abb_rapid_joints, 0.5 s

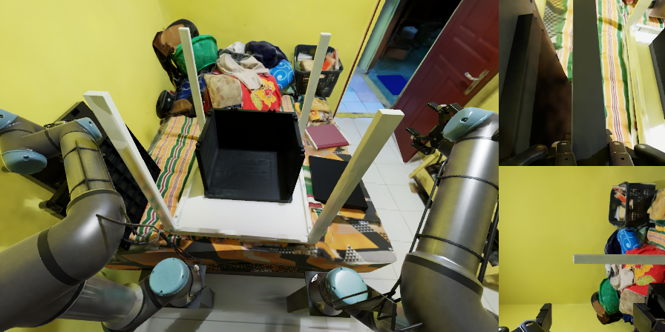R joints -122 -76 -84 -200 220 -269, 410 -474 627, 95 31 1, 1 0 -100, 88. L joints 131 -88 91 -105 -109 -145, 391 705 354, 37 -13 -92, 4 -99 15, 32. Camera -117 41 974, 64 1 -77, 5 -100 2
T_ROB_R: MoveAbsJ [-122.0,-76.0,-83.6,-199.8,220.1,-269.3], vmax, fine, tool0;
T_ROB_R: g_MoveTo 87.6;
T_ROB_L: MoveAbsJ [130.7,-88.1,90.7,-104.7,-109.4,-144.8], vmax, fine, tool0;
T_ROB_L: g_MoveTo 31.6;

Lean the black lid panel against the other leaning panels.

T_ROB_R: g_MoveTo 87.4;
T_ROB_L: MoveAbsJ [130.7,-88.2,91.4,-105.6,-109.5,-144.4], vmax, fine, tool0;
T_ROB_L: g_MoveTo 0.0;
